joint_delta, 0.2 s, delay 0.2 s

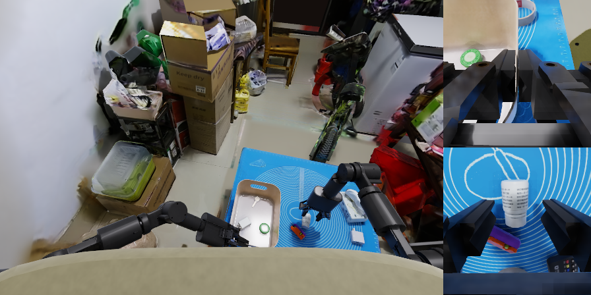R joints -72 76 85 -64 14 82 20, 480 -387 73, -1 0 -100, -37 -93 1, 47. L joints -102 -100 145 -54 -58 42 84, 355 -84 113, -11 -76 -64, -97 22 -11, 3. Torso joints 62. Base. Camera 121 0 969, 64 0 -77, 0 -100 0

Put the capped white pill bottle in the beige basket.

R508506499536498472483515 L500500500500500500500497 B500500500
